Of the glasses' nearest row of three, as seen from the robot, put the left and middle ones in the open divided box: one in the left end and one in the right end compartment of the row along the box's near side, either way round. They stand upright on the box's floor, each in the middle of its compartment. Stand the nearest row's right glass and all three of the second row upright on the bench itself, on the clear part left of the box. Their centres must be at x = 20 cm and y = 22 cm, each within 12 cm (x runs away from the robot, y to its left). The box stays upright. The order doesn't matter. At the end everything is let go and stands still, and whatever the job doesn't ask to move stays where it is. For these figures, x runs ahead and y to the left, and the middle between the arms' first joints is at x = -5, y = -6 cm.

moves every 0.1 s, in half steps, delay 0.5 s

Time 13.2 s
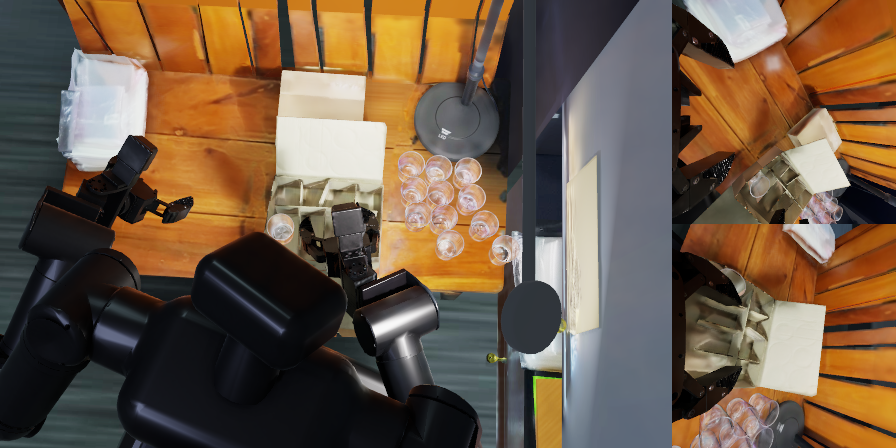C577 R511880341485570570599507514064e543826220 L430866355536582544577500437083e383810254

R575496473500508496500e503490477
R532496488e501496490
R507500496
hold
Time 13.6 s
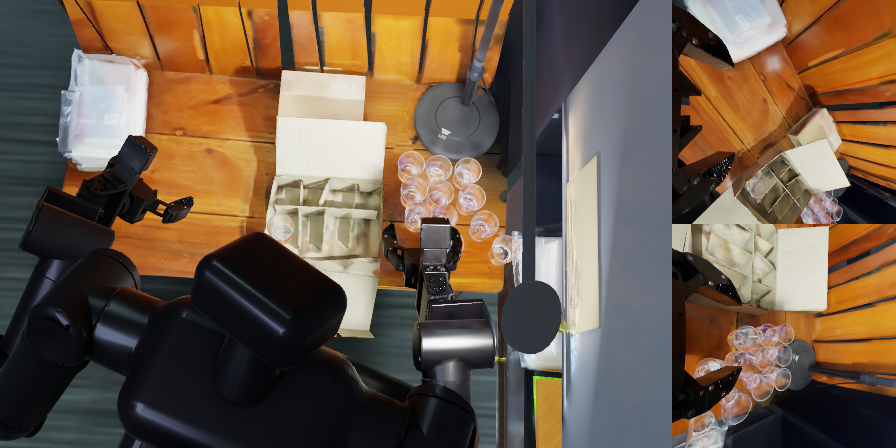C577 R548881334500571571600503497064e544823210 L430866355536582544577500437083e383810254

hold
hold
R500506500
R497512499
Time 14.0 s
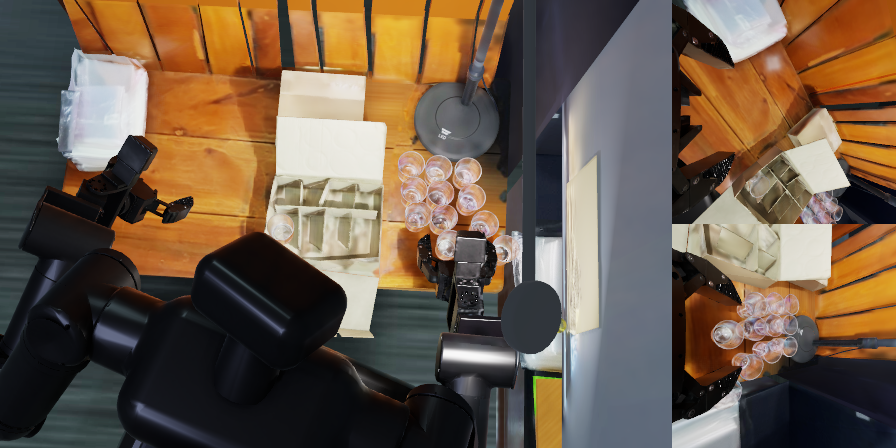C577 R557881330504571571600501494064e545821206 L430866355536582544577500437083e383810254

R496516498
R496518498
R499518498
R496518498
R496516498
R497516499
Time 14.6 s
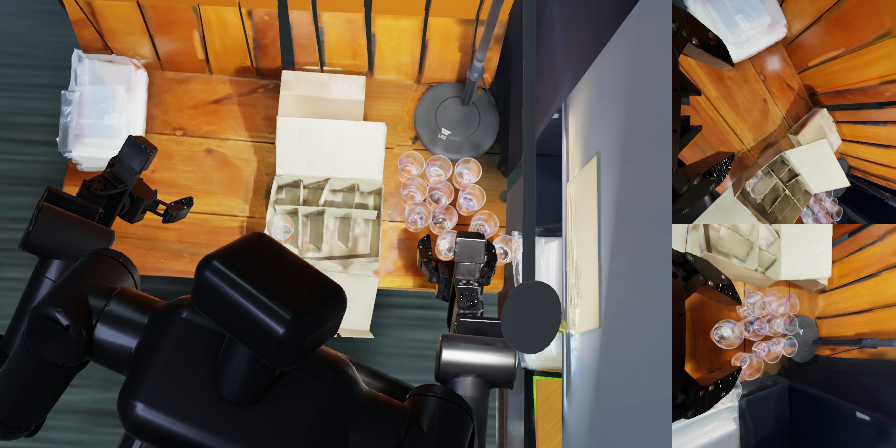C577 R557882330504570571600501494064e544821206 L430866355536582544577500437083e383810254

R497518499e510498501
R497518499e510498501
R502516499
R500516500
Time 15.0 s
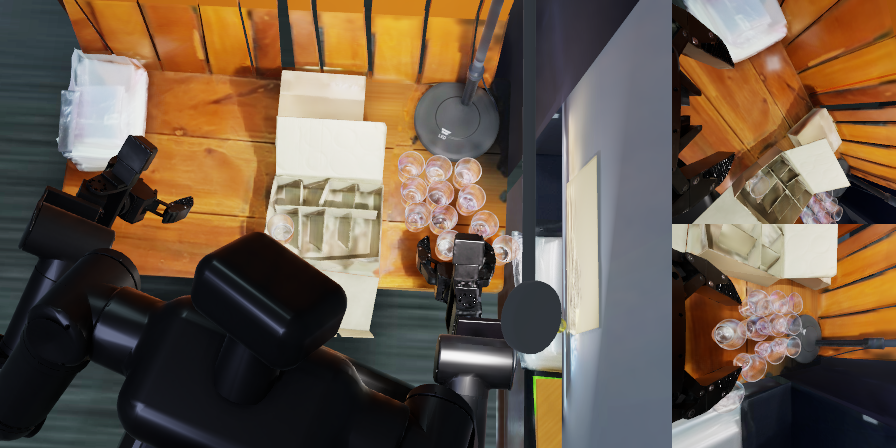C577 R557885330504570571600500494064e544821206 L430866355536582544577500437083e383810254

R500510500499500498460
R500504500500500500460
R501500502500500500460
R501502502500500500460
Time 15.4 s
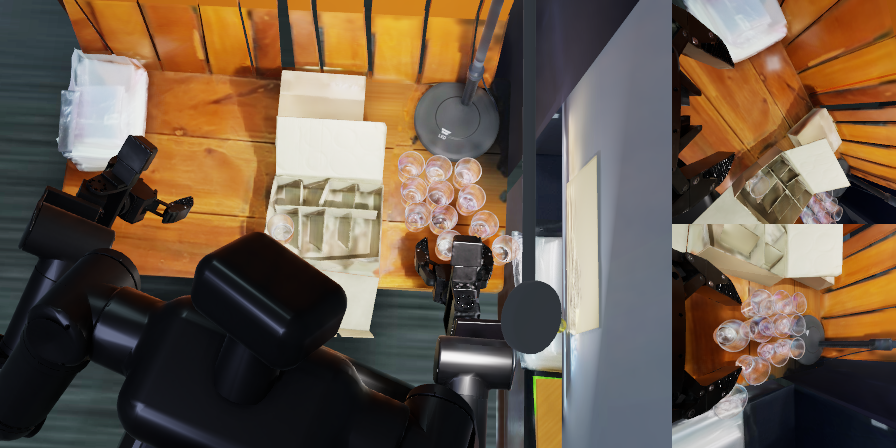C577 R557888330504571571600501494064e545821205 L430866355536582544577500437083e383810254

R501502502500500500460
R500502500500500500460
hold
hold
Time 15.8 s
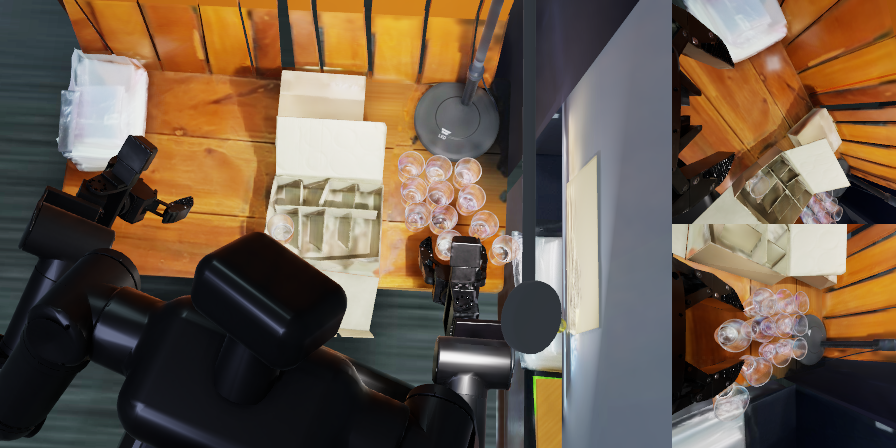C577 R557889330504571571600500494047e545821206 L430866355536582544577500437083e383810254

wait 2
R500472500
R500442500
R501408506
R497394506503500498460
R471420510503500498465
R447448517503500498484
